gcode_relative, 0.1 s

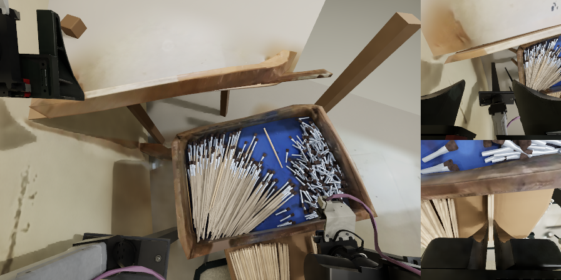R 22 -73 24, 19 4 -98, 14 -99 -1, 8. L 274 444 319, 48 -1 -88, -1 -100 0, 87. Camera 111 176 577, 34 5 -94, 6 -100 -3

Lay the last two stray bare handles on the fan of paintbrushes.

T1 G91 G1 X4.0 Y3.0 Z20.0 A0.6 B-0.1 C-0.4 S0.0
